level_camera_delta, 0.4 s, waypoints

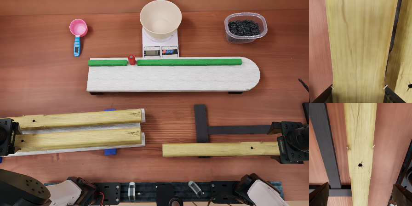R 347 648 81, -19 98 -1, 1 -1 -100, 68. L -438 647 94, 0 100 0, -6 0 100, 43. Camera 783, -2 95 32, 100 2 0

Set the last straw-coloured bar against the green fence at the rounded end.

R499562498499499500501 L498492501499500500519
